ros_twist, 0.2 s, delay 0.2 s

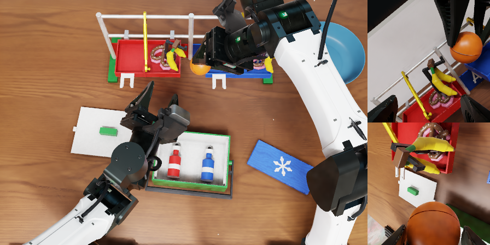R 400 -6 232, 11 61 -79, 6 -79 -60, 45. L 324 81 236, 96 -28 -2, -23 -78 -59, 55. Camera 28 32 901, 33 1 -94, 1 -100 -1

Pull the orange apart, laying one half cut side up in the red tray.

right_twist: {linear: {x: -0.003, y: 0.001, z: -0.001}, angular: {x: -0.01, y: 0.02, z: -0.01}}
right_gripper: {position: 0.043}
left_twist: {linear: {x: 0.003, y: -0.088, z: -0.030}, angular: {x: 0.09, y: -0.13, z: 0.10}}
left_gripper: {position: 0.056}
